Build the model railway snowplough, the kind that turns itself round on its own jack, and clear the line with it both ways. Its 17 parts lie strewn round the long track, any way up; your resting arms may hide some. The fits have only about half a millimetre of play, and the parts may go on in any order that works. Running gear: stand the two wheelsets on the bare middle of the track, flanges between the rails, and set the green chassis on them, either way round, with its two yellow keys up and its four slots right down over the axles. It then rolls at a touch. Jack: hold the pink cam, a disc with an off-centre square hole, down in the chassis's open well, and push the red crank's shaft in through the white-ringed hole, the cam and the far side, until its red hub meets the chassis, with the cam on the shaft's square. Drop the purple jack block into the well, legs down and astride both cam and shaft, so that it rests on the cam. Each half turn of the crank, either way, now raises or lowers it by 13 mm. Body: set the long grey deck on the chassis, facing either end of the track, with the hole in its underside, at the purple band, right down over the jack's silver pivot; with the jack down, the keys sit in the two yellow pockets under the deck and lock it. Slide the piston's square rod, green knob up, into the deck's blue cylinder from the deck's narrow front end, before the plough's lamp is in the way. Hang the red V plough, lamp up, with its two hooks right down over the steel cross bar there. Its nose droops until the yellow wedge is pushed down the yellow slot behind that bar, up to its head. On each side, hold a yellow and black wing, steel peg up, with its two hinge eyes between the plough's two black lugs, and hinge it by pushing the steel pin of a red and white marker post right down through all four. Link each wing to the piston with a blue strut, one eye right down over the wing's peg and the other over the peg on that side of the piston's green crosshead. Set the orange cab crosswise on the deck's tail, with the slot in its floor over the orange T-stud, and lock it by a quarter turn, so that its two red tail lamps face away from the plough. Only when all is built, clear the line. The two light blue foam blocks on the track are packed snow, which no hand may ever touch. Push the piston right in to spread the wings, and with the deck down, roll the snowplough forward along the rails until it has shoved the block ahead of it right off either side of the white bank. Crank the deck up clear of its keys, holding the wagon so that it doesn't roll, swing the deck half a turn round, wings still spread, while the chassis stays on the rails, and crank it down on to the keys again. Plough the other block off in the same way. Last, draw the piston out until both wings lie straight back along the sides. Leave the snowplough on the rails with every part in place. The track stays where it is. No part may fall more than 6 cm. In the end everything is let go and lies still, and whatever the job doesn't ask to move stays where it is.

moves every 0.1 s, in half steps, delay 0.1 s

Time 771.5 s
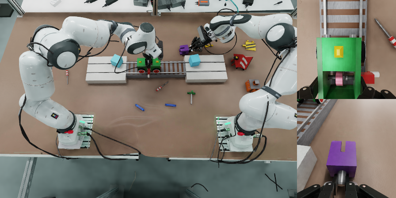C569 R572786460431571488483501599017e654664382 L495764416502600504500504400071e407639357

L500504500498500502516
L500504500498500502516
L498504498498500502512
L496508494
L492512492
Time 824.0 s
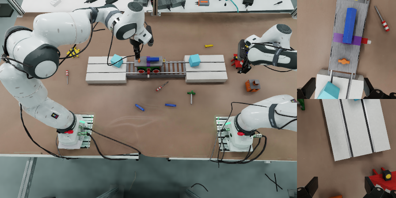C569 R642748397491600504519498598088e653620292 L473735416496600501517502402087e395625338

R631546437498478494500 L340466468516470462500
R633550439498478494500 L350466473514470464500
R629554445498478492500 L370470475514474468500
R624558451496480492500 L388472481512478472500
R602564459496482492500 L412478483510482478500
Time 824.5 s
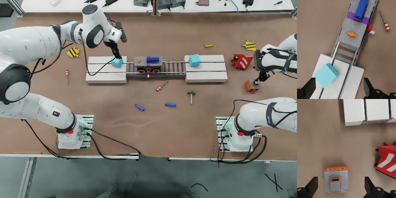C569 R669756387496600502507499600088e653620292 L447728413519598508535501407087e379617314

R584568467496484492500 L428482487508484482500
R554570481496488494500 L454488492506490488500
R530570488496492496500 L474494496506494492500
R510550494496494498500 L488498500506496496500
R498532500 L494500502506498498500
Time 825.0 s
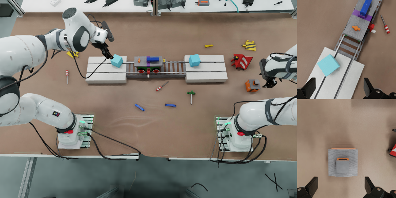C569 R683767381500600500500500600088e652618303 L437725410528595511542498409087e373617303

R492514504 L494500502
R488504506 L494500502
R486502504504500504500 L496500500
R484502504504500506500 L496500498
R484502502502500506500 L498498496
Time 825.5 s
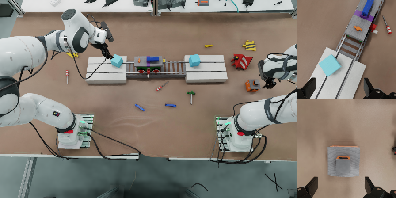C569 R684769382502600498499502600088e652618309 L437726411528595513543500410087e373617303

R486502500 L500496496
R490502498 L502496498
R492502496
R494502496
R496500496
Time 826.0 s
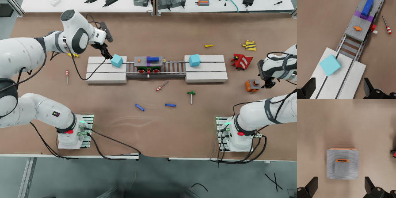C569 R682770382500600499499501600088e652618309 L436725411528595514543501410087e372617301

hold
hold
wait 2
R500510502502502498500
R500524502
R500534500
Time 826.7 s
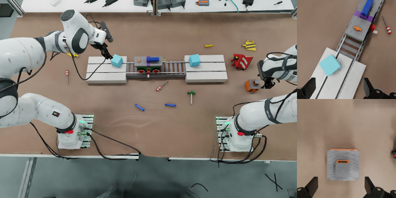C569 R682770382500600500499500600088e652618310 L436725411528595514543501410087e372617301

R502540498498502496500
R508534496496502494500
R512526496494500494500
R512516496494500494500
R512510498496500496500
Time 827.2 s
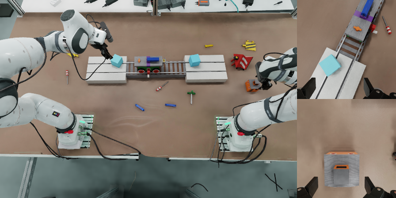C569 R681774382499600501501499600088e651618315 L436725411528595514543501410087e372617301

R512506500
R512506502
R510506502
R508506502
R508504502
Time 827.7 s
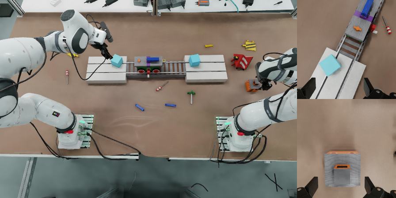C569 R681775382500600500501500600088e651618317 L436725411528595514543501410087e372617301

R506502502
hold
hold
hold
R496498500
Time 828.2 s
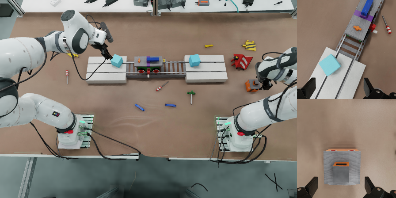C569 R682775382502600499501501600088e650618319 L437726411528595514543501410087e372617302

R496498500
R496498500
R496498500
R496498500
R496498500
R496498500
R496498500
R496498500
R496498500
R496498500
R496498500
R496504500
R496510500
R496512500
R498518498
R504524496
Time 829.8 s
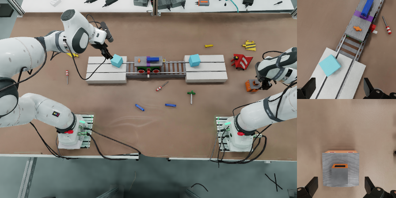C569 R681776383500600500501500600088e650618320 L437725411528595514543500409087e372617302

R508524492
R514528490496498494500
R516530490494498492500
R516528492494498492500
R518530492494498492500
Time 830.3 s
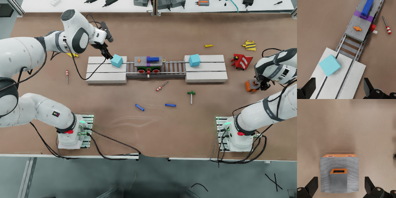C569 R680778383497600502501498600088e649618324 L437725411528595514543500409087e372617302

R518530492494498492500
R518526494496498490500
R520522496494498490500
R520516496494498490500
R520512498494498492500
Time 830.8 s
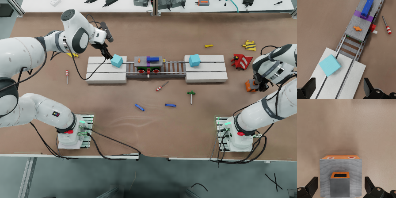C569 R679781382498600501501499600088e645619330 L437725411528595514543500409087e372617302

R520508500496498492500
R520508500496498494500
R518508500496498494500
R514506498
R510504498
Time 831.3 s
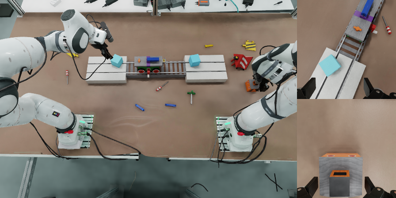C569 R681782382500600500500500600088e644620332 L437725411528595514543500410087e372617302

R506502498
hold
hold
R496498500
R496498500
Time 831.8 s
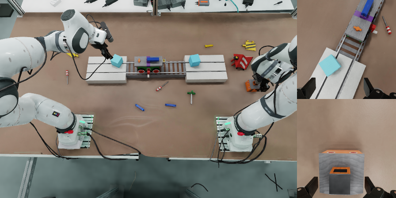C569 R682783382502600498500502600088e643621335 L437725411528595514543500410087e372617302

R496498502
R496498502
R496498502
R496496502
R496496502
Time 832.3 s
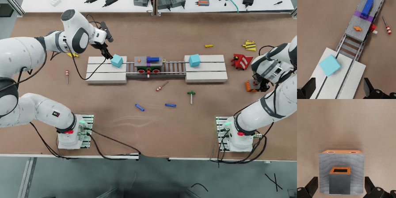C569 R682783382502600499500501600088e643621335 L437725411528595514543500410087e372617302

R496496502
R496496502
R496496502
R496496502
R496498500
R496498500
R496500498
R498500496500502500460
R498502496500500500460
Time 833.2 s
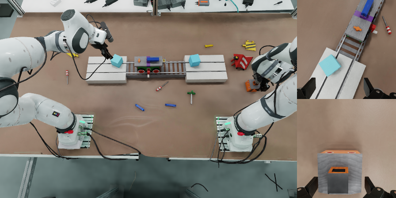C569 R682782382501600500500500600087e643620334 L437725411528595514543500410087e372617302

R496502494500500500460
R494502496500500500460
R496502496500500500460
R496502496500500500460
R496502496
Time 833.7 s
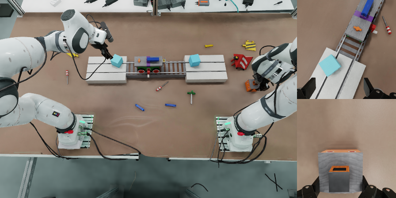C569 R682782382501600500500500600073e644620334 L437725411528595514543500410087e372617302

R496502496
R498502498
R498502498
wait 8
R496466498
R494432498
R460400504500510502490e572484285
R428370513504518504490e566490241
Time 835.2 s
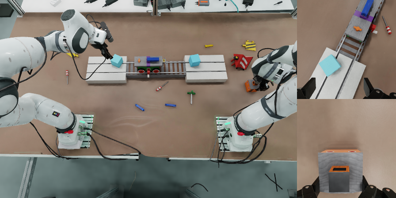C569 R681781381503600497499503600073e645620329 L437725411528595514543500410087e372617302

R400354523508528502490e553500232
R382348533512534500490e532512250
R376360533512534498490
R378382527510534498490
R384402521504534496490
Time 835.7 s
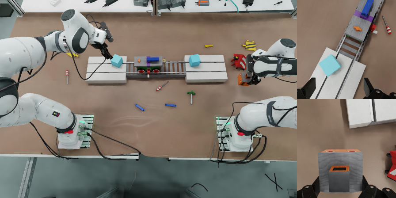C569 R658761385500600498515502599073e652619297 L437725411528595514543500410087e372617302

R382412521502534496490
R372420525500534498490
R366424529500536498490
R362434533500536498490
R360440537498536498490
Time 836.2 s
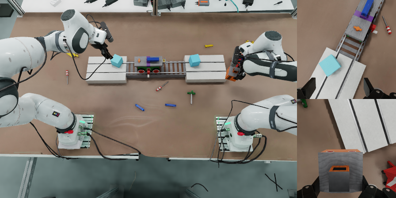C569 R633749387500600500535500594073e653622286 L437725411528595514543500410087e372617302

R356450539498538498490
R354460541496538498490
R350470545496538498490
R346478547494538496490
R340482550494536496490
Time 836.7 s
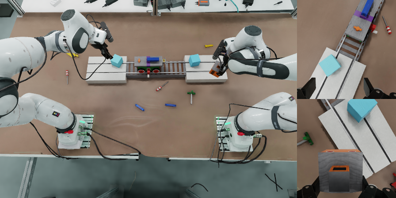C569 R606742389499600502555499584073e650620291 L437725411528595514543500410087e372617302

R333484552494536496490
R329486552494536498490
R327488552494538498490
R326488550494538500490
R324488548492538500490
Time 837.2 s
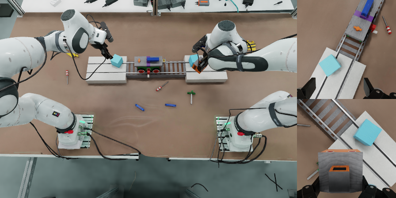C569 R578739394500600503572498569073e639617305 L437725411528595514543500410087e372617302

R322488546492536500490
R322488544492536500490
R320490544492538500490
R320492542492538500490
R320492544492538498490
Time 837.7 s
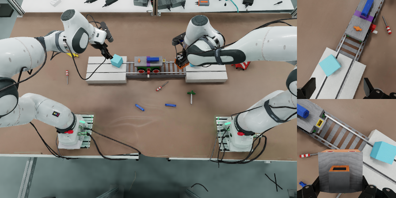C569 R548736398499600502586499551073e625618320 L437725411528595514543500410087e372617302

R320494546494536498490
R322494548494536496490
R323496552496536496490
R325496554498536494490
R325498556498536494490
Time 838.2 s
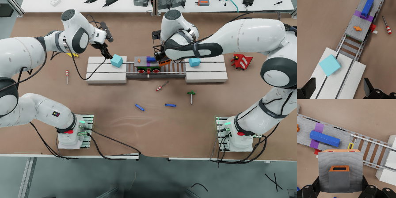C569 R518733401498600499595502530073e610624333 L437725411528595514543500410087e372617302

R333498554498534494490
R341500555500532494490
R361504555500528494490
R377508555502526494490
R404530551502522494490
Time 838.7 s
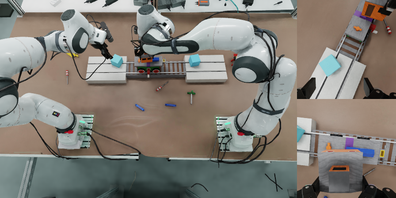C569 R490730404497600498599503511073e593637343 L437725411528595514543500410087e372617302

R426552547502518494490
R454568540502512494490
R476574536502508494490
R490554532504504494490
R494532530504504496490
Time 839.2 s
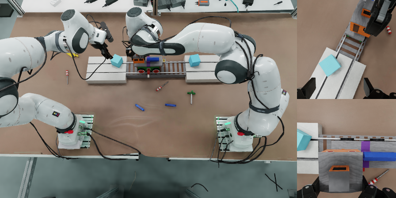C569 R480738407498600497600502503073e583649348 L437725411528595514543500410087e372617302

R494514528506502496490
R494506526506502496490
R494508526506502496490
R496510524504502496490e492522516
R498512522e492522516
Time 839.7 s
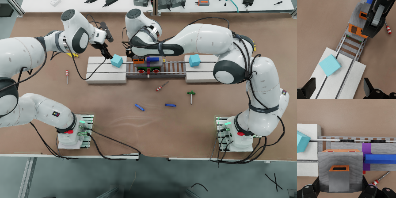C569 R479739408499600498600501503073e582650348 L437725411528595514543500410087e372617302

R496510514
R496504508
R498498502
R500494500
R502492496
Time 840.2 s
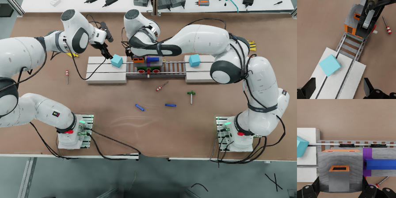C569 R479741411500600499600500502073e580654350 L437725411528595514543500410087e372617302

R502496496
R502498494
R504500496
R504500496
R504500498
